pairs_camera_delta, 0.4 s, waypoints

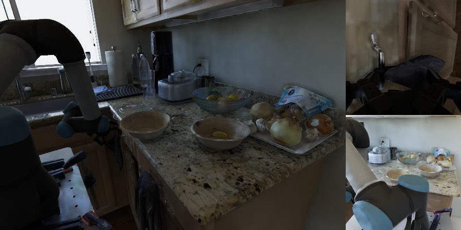R -327 136 1072, 67 59 44, -63 78 -9, 85. Camera 350, -4 -93 -36

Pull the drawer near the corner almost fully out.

position x=-14 y=+3 z=-6 rotation rx=-0.4 ry=-0.2 rz=+0.7
